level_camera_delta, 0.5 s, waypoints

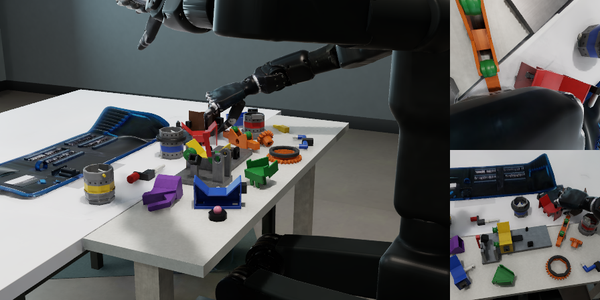R -32 429 1537, -28 94 -16, -85 -33 -40, 33, tips -33 84 168, -36 139 179, -33 94 115, -52 95 113, -70 99 108. L -167 122 1156, -37 75 55, -12 -63 77, 86, tips 2 72 167, 4 172 177, 14 99 111, 32 102 111, 50 107 111. Camera 466, 0 30 95, 100 0 0

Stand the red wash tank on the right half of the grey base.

R498499497500500502467t500504499i500495499 L500500500501500500500
